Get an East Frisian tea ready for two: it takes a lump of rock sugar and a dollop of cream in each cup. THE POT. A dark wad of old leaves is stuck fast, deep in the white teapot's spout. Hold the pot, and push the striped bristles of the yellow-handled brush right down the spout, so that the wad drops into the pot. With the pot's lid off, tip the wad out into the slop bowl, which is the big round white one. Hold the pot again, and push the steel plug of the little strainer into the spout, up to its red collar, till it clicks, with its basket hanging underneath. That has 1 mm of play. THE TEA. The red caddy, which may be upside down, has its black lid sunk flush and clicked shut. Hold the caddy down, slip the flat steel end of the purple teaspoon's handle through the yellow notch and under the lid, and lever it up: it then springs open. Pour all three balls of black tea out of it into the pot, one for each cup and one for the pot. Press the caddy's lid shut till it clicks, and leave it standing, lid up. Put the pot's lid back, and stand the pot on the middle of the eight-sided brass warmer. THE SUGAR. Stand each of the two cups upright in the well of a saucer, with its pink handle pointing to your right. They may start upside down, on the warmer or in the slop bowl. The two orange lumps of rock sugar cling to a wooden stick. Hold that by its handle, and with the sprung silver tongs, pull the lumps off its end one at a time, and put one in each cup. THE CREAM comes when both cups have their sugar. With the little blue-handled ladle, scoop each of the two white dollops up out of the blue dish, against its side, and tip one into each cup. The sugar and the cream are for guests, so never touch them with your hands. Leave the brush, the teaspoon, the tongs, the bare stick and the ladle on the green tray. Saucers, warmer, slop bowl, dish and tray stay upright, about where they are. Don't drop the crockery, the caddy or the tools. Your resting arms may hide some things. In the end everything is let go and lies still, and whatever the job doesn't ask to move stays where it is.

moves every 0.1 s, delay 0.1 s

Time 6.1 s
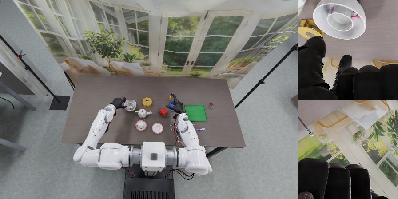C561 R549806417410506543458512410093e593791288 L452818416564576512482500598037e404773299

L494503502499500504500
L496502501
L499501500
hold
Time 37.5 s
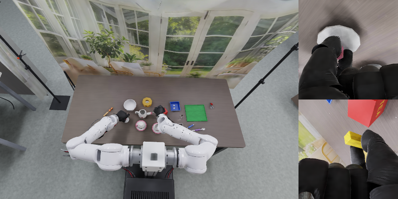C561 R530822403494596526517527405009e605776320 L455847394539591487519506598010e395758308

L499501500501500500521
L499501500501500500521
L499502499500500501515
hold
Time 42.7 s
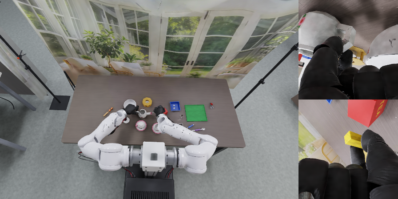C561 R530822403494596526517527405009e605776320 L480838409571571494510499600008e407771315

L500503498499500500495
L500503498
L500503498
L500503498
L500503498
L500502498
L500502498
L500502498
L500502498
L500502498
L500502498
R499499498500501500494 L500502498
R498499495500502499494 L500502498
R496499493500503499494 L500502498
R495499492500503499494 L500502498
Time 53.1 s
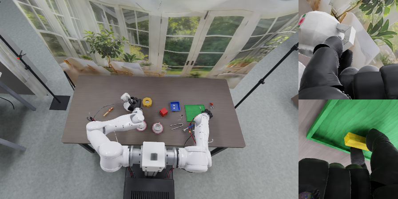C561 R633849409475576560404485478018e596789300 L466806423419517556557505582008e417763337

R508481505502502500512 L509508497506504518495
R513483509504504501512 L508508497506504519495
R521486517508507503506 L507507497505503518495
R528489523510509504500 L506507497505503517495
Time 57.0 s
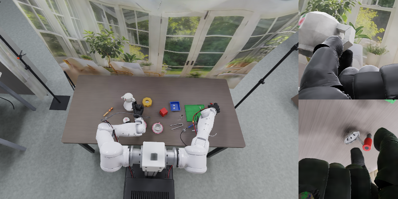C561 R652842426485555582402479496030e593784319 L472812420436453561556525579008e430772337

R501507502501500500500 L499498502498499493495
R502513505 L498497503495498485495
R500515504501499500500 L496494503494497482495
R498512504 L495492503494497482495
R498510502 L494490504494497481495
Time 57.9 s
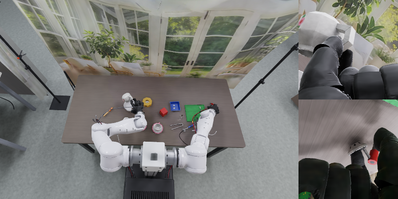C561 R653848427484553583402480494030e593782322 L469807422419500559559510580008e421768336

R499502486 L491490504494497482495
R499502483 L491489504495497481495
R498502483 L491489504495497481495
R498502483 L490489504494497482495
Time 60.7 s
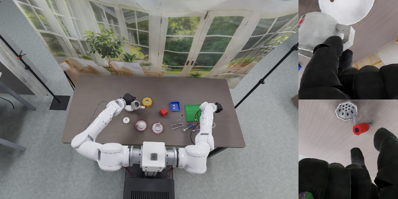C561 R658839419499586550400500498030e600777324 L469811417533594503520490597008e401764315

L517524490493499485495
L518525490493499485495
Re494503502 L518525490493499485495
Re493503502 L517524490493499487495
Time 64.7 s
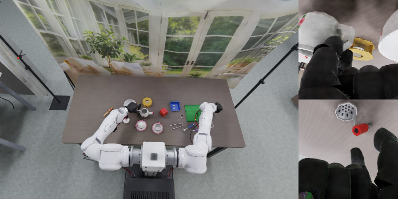C561 R658839419500587550400501498030e597778325 L484833410569572488516500599008e412776313

R501514501500506501500 L499508498
R500509501500504501500 L499506499
R499508500 L500504500
R499508500 L500504500
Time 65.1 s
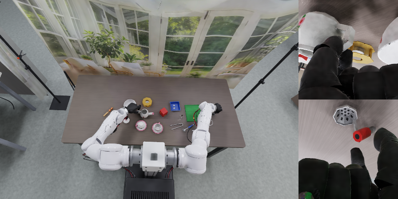C561 R660843419503586550400501505030e594776331 L484836410569572488516501599008e412776313

R498509500 L500504500
R498508500 L500504500
R498506500500500501469 L500503500
R498503500500500501469 L500503500
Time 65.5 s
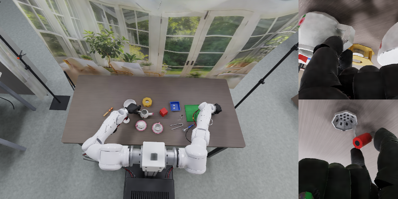C561 R660846419503587550400501505020e594774332 L484837410569572488516501599008e413777313

R498501501500500501494 L500502500
R498501501500500501494 L500502500
R499502500500500500494
R499502500
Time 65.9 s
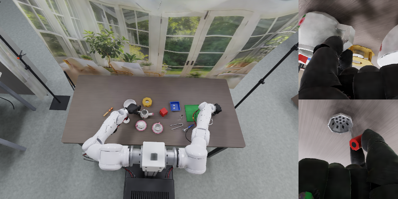C561 R660846419503587550400500506009e594774333 L484838410569572488516501599008e413777313

R498502500
R498501500
R498501500
R499502500
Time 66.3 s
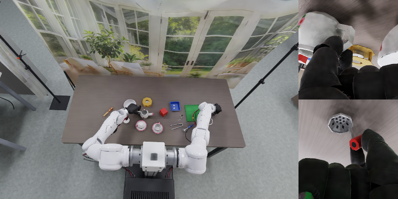C561 R660846420503586550400501506009e593774333 L484838410569572488516500599008e413777313

R499502500
R498502500
R498502500
R498501500
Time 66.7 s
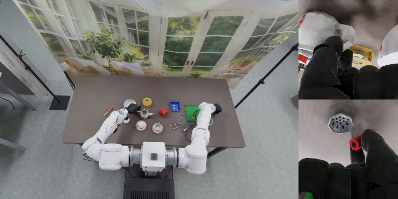C561 R660846420504587550400501506009e593774333 L484838410569572488516500599008e413777313

R499501500
R499502500
R499502499
R499501500
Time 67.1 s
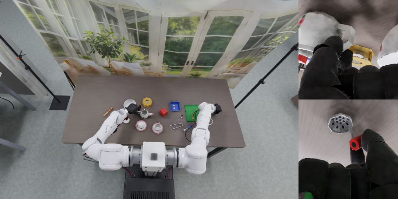C561 R660846420504587550400501506009e593774333 L484838410569572488516500599008e413777313

R499502500
R499502500
R498501500
R498501500
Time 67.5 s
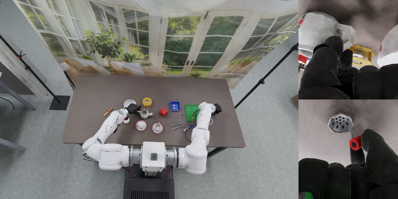C561 R660846420503587550400501506009e593774333 L484838410569572488516500599008e413777313

R499502499
R499502499
R499502499
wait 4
R499495500
R499489500
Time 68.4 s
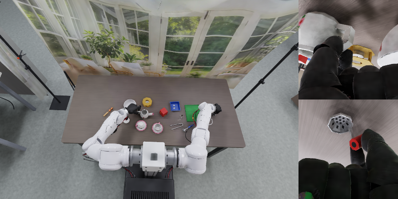C561 R659846419503587550400500506009e594774333 L484838410569572488516500599008e413777313

R502483500
R503482500
R486478498500493500494
R470474496501487500494
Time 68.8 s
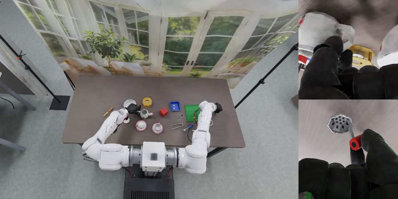C561 R658840419501587550400499504009e595777328 L484838410569572488516500599008e413777313

R465483494501486499494
R465493493501488499494
R464498494500489500494e493515475
R478499496500493500494e491511486
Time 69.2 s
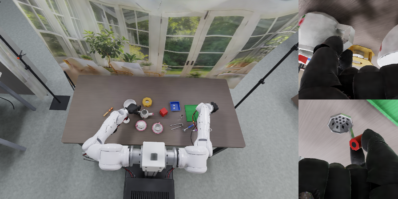C561 R642834417492586550401499485009e598784314 L484838410569572488516500599008e413777313

R476499497501494502494
R471497495501491501494
R463497495501489500494
R477500496500493500494
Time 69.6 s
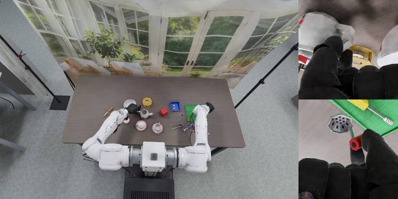C561 R633833416486585550403498476009e596787308 L484838410569572488516500599008e413777313

R477500496500493500494
R470498495500491501494e493507486
R463498494500489501494e492507484
R477499497501494501494
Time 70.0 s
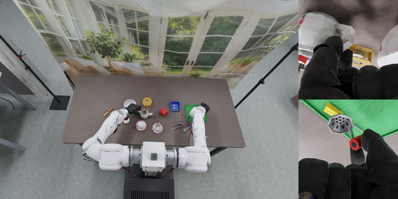C561 R620832414478585548407497463009e595789302 L484838410569572488516500599008e413777313

R477499497500494500494
R469498496500491500494
R462498495501489501494
R477499496500493501494
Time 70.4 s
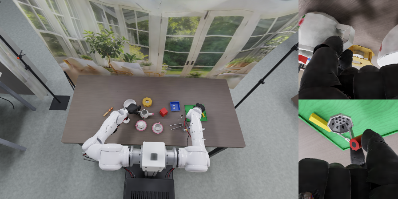C561 R611832413473585546411497455009e593790299 L484838410569572488516500599008e413777313

R476499496500493500494
R469497496501491500494
R462498495501489501494
R477499497500493501494
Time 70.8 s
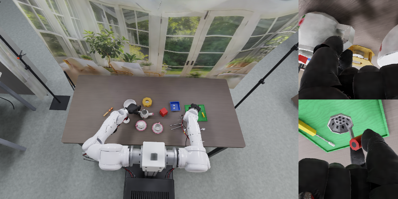C561 R600831411468584543417496445009e593791295 L484838410569572488516500599008e413777313

R477499496500493500494
R470498495501491500494
R462498494501489501494
R477499497500494501494
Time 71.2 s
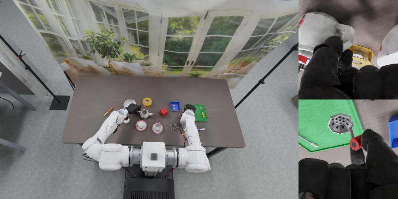C561 R589830409462584540424496436009e592791292 L484838410569572488516500599008e413777313

R476498497500494501494
R469497496501491500494
R461498495501489501494
R477499496500493501494
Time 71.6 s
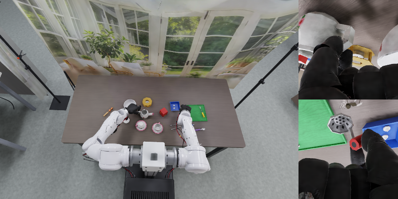C561 R577829408457583536431496428009e592792291 L484838410569572488516500599008e413777313

R477498497500493500494
R470498496500491500494
R462498494501489501494
R476497497501493501494
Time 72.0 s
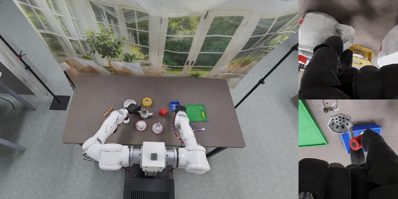C561 R566829406453582531440495420009e591792290 L484838410569572488516501599008e413777313

R476498496500493501494
R469498496500491500494
R462497495501490501494
R476497497501494501494
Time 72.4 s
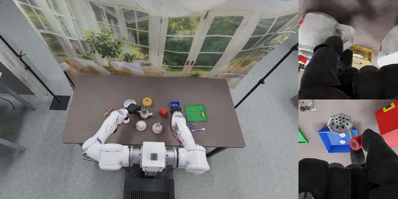C561 R555828405449582526449495414009e590792291 L484838410569572488516501599008e413777313

R477497497501493500494
R469497497501491500494
R462496496501489501494
R476497498501493501494
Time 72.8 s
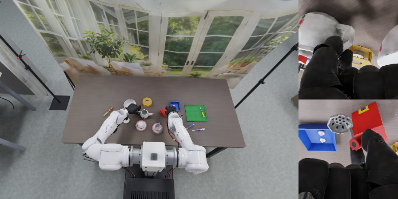C561 R542827403445581519461495408009e588793292 L484838410569572488516501599008e413777313

R477497497501493501494
R472497496501492501494
R469497496500492501494
R475498498500493500494
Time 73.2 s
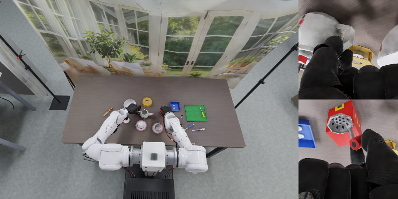C561 R532827401442580514470495405009e587793293 L484838410569572488516501599008e413777313

R487499499501496500494
R490502500
R489504500500498500494
R487504500
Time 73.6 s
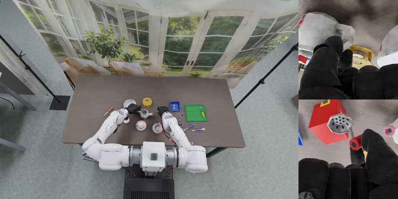C561 R528827401441580513473496404009e585794294 L484838410569572488516501599008e413777313

R490503501
R491503501500499500494
R492502501
R492502501501498500494
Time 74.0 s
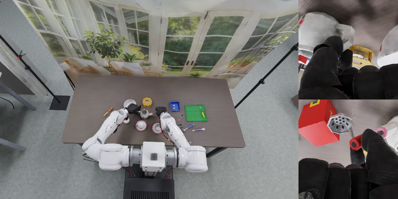C561 R524828401441580511475495403009e583794296 L484838410569572488516501599008e413777313

R492502501
R495502501
R497500501
hold
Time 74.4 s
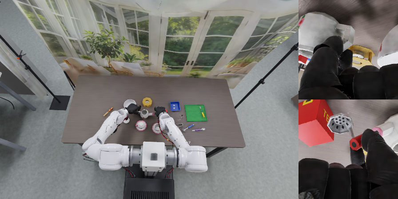C561 R522829401441580511476496403009e582794296 L484838410569572488516501599008e413777313

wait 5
R498502501
R495503501
R495504501
R495504501
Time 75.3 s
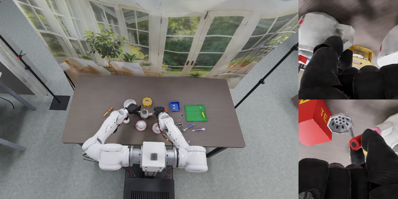C561 R521830402441580511477496403009e582794297 L484838410569572488516501599008e413777313

R496504501
R496503501
R496503501
R496503501
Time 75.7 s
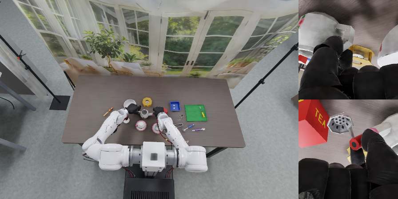C561 R519831402441580511477496403009e580795297 L484838410569572488516501599008e413777313

R495504500
R494504500
R493505500502502501494
R493505500504504502494
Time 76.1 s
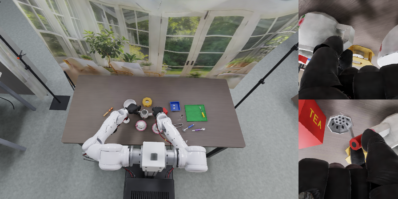C561 R517833403441580513475498403009e579795298 L484838410569572488516501599008e413777313

R494505499500500500494
R495504499495495499494
R496502501494493498494
R498502502494493497494
